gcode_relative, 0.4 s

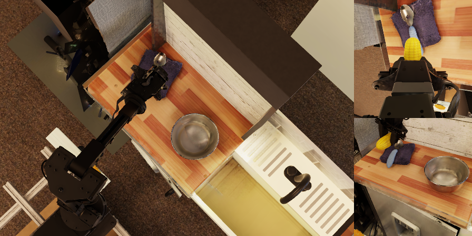R 306 109 102, -1 31 -95, -9 -95 -31, 27. Camera 169 -146 1163, 12 13 -98, 70 -71 0

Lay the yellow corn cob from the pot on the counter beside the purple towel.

G91 G1 X-7.1 Y70.3 Z-30.3 A2.3 B-1.6 C2.1 S16.4
